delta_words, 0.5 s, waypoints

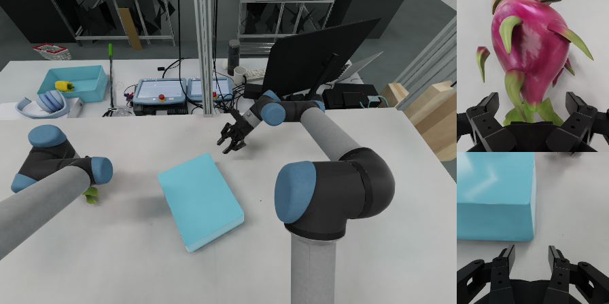R -6 736 501, -68 61 -40, -50 1 86, 44. L -555 746 329, -19 98 -5, 44 13 89, 85. Camera 812, 2 84 54, 100 -2 0

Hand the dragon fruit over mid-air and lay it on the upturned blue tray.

R right 0 open 1 L down 13 near 2 tipaway 0
